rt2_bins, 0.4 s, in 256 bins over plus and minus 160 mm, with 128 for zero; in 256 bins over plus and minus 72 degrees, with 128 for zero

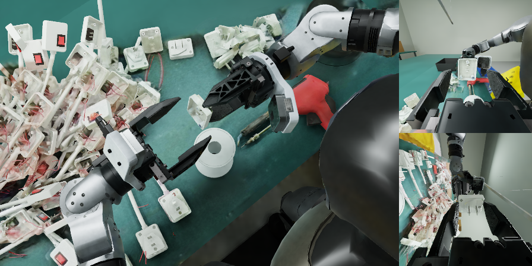R 246 14 187, 2 99 14, -2 -14 99, 43. L 247 45 194, -2 -99 14, -100 2 -1, 65. Camera 63 165 770, 27 -20 -94, -62 -78 -1

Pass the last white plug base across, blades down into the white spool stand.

0 128 131 128 128 128 128 142 128 125 127 128 128 128 51
